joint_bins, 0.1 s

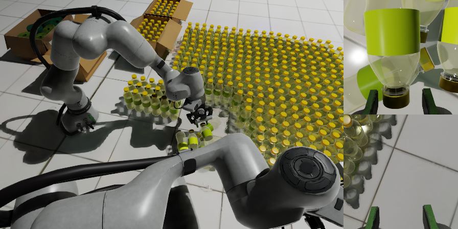R joints -27 -66 -15 -161 -17 124 5, 250 -628 384, 38 -28 -88, -56 -83 2, 52. L joints -46 32 -5 -108 -16 156 88, 432 -166 79, 5 -31 -95, -85 49 -21, 52. Camera -87 -467 953, 41 43 -81, 72 -69 0

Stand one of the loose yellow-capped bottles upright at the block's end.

128 128 128 128 128 128 128 146 128 129 128 128 128 129 128 146
